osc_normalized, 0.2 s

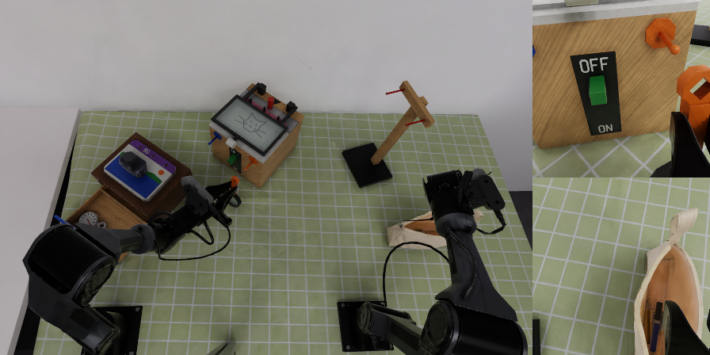R 226 -492 178, 9 -58 -81, -99 -15 0, 22. L 320 31 115, 67 -73 -15, -73 -68 3, 13. Camera -9 4 851, 44 -8 -90, -2 -100 7

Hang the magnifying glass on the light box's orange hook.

[0.000, 0.000, 0.000, 0.000, 0.000, 0.000, 0.53, 0.025, -0.017, 0.000, 0.000, 0.000, 0.000, 1.00]
